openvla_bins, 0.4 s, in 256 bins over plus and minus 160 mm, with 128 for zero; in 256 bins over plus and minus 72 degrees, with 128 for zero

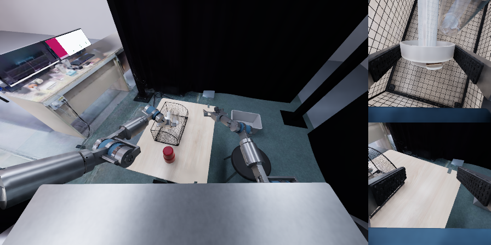R 197 -103 985, -20 -35 91, 97 -20 14, 87. L -135 33 1047, 1 16 99, 100 0 -1, 84. Base. Camera 917, -1 -62 -78

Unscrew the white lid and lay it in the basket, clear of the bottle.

127 132 132 128 128 128 241 129 128 143 128 128 128 217 128 128 128
